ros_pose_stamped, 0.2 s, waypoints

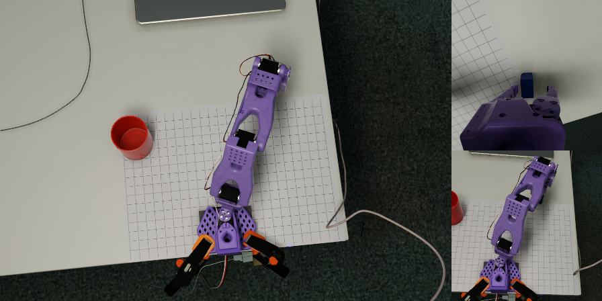R 233 -105 37, -1 -3 -100, 92 -38 0, 42. Camera -105 12 1219, 19 -2 -98, -10 -99 0
pose: {position: {x: 0.2331, y: -0.1054, z: 0.0371}, orientation: {x: 0.832, y: 0.555, z: -0.011, w: 0.010}}
gripper: {position: 0.0422}

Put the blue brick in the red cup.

pose: {position: {x: 0.2345, y: -0.1039, z: 0.0360}, orientation: {x: 0.832, y: 0.555, z: -0.012, w: 0.009}}
gripper: {position: 0.0425}
